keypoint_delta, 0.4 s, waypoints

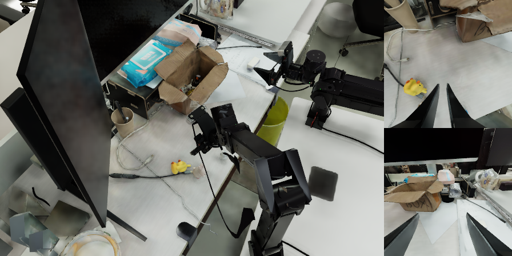R 255 836 913, -87 9 49, 50 4 87, 87. L 31 902 619, -43 77 47, 74 0 67, 15. Camera 990, 0 81 59, 100 0 0

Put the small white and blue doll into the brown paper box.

R500500500 L615526467487489519452489450
